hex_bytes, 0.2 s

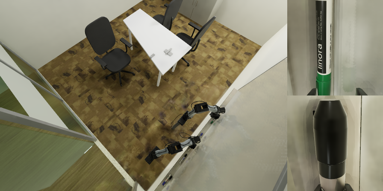R 574 1719 74, 31 90 -29, 62 -43 -66, 16. L 891 1665 403, 32 89 -31, 66 -45 -61, 29. Camera 1735, 0 92 40, 100 0 0

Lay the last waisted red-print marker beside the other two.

8358637337E5825813E2C82E7F58307E87F781EB20
